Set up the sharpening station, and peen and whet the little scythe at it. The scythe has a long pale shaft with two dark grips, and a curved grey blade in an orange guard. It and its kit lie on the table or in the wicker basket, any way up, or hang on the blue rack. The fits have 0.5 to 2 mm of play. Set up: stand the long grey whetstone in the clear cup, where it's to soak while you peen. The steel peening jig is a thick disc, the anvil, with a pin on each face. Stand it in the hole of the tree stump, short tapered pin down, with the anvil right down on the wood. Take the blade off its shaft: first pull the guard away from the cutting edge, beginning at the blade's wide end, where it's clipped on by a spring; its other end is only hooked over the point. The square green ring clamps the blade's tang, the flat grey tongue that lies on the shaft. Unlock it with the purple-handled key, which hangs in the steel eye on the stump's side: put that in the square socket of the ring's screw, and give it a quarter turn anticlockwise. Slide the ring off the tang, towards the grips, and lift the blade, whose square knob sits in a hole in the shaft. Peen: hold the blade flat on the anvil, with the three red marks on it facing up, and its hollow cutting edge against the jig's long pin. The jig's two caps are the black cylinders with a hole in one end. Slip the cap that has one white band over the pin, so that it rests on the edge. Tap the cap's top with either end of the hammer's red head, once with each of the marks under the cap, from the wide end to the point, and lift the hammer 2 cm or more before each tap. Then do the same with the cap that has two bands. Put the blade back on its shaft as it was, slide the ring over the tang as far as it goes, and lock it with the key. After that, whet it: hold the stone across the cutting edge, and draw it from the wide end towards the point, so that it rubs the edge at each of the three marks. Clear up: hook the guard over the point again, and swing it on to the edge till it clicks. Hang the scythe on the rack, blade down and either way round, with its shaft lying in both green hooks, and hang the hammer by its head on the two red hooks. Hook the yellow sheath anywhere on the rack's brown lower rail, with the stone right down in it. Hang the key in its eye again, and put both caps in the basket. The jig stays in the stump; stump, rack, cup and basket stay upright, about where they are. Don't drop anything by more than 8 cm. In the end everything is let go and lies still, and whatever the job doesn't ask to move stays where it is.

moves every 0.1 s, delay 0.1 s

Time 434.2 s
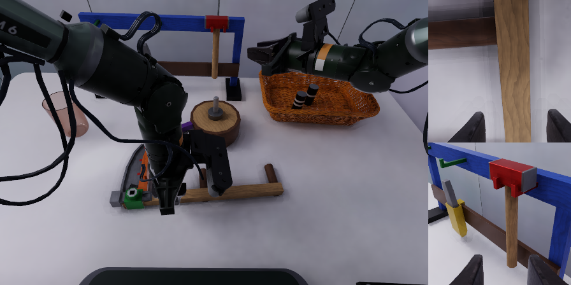C549 R522561372426525563566503575029 L481601305501600499508499400043

L498515497
L498516497
L497514497
L497511497
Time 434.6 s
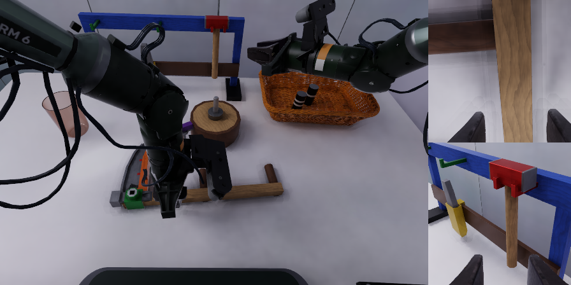C549 R522561372426525563566503575029 L481604305501600499508499400043

L497508497
L497507497
L497506497
L498505498
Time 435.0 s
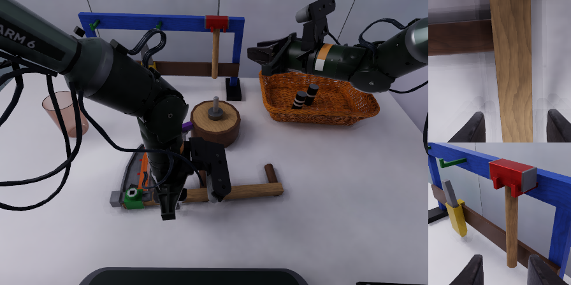C549 R522561372426525563566503575029 L481605304500600499508499400043

L499503499
hold
hold
hold
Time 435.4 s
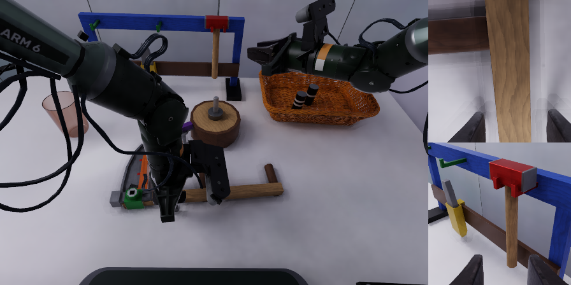C549 R522561372426525563566503575029 L480606304500600498508498400043

hold
L500500500500500500460
L500500500500500500460
L500500500500500500472
L500500500500500500480
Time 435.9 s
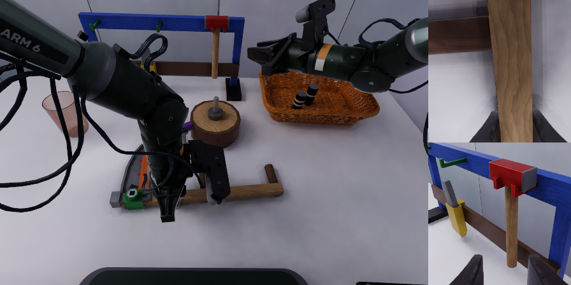C549 R522561372426525563566503575029 L480606304500600498508498400020

L500500500500500500480
L500500500500500500480
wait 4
L499488500
L499476499
L499468501501497499490
L500462504502494496490
L501465511504488492490
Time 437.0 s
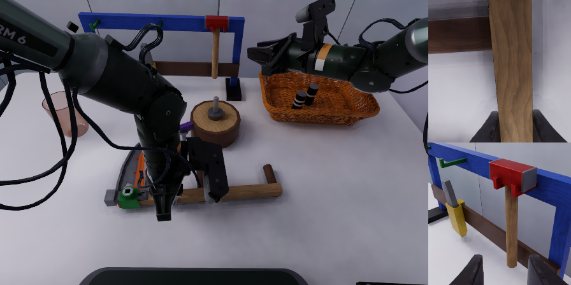C549 R522561372426525563566503575029 L479602303499600497508498400020

L500470516506482488490
L497474518506478487490
L496476520507477486490
L497476521507477485490
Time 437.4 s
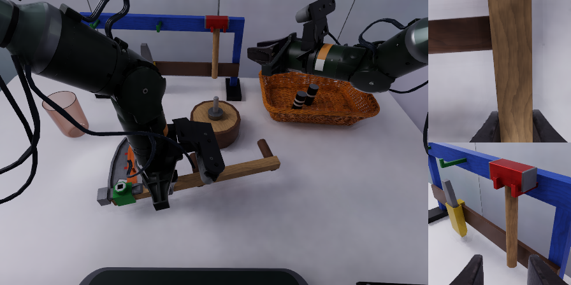C549 R522561372426525563566503575029 L478595305507600501524500403020

L498475522508476484490
L499475522508476484490
L499474523508476484490
L498473523508477484490
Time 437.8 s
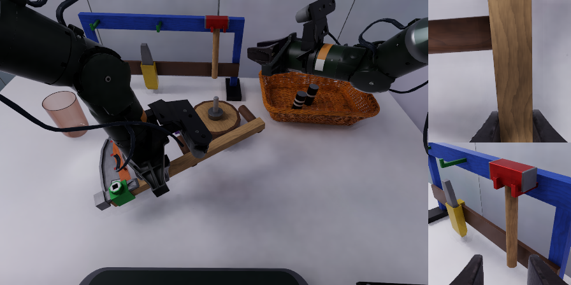C549 R522561372426525563566503575029 L476591308518598509547500412020

L498472524509477484490
L498472524509477484490
L497472525509477483490
L497471526509477482490
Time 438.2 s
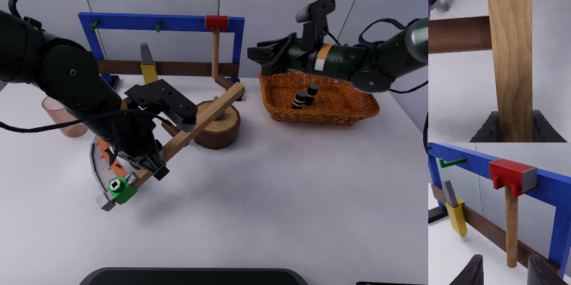C549 R522561372426525563566503575029 L474587312527594520566497425020

L497470526509477482490
L497469526509477482490
L496468527509477482490
L495468527510477482490
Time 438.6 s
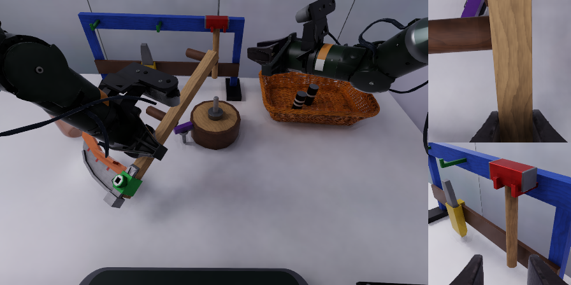C549 R522561372426525563566503575029 L472582317534589532581490442020

L495467528510478481490
L494466528510478481490
L494465528510479481490
L493464528511479481490
